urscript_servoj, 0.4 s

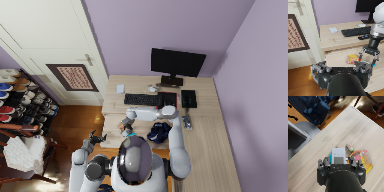R joints 12 91 -86 70 29 -15 -53, 361 157 34, -23 25 -94, 73 68 0, 66. L joints 128 -72 -75 -137 -28 31 30, 305 346 202, 80 -20 -57, -25 -97 -2, 102. Camera -100 -45 1422, 53 3 -85, 2 -100 -2
servoj([0.2095, 1.5943, -1.4987, 1.2293, 0.5062, -0.2688, -0.9192]) # right
rq_move(90) # right
servoj([2.2339, -1.2648, -1.3083, -2.3844, -0.4808, 0.5373, 0.5313]) # left
rq_move(0) # left

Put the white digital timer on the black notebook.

servoj([0.1388, 1.5966, -1.4485, 1.1991, 0.4374, -0.2783, -0.9421]) # right
rq_move(94) # right
